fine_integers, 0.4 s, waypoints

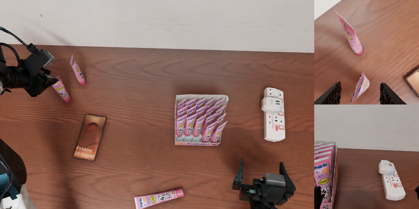R 242 -268 196, 99 -12 -6, -11 -98 15, 96. L 506 356 175, 50 -42 -76, -69 -73 -5, 37. Camera 75 -4 878, 44 2 -90, 4 -100 0
24203,-26752,19589,21627,308,20126,9560,50596,35624,17484,25566,-10447,9796,3673

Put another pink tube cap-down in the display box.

24207,-26723,19592,21626,319,20150,9560,51069,36040,14497,25513,-10127,9258,3690
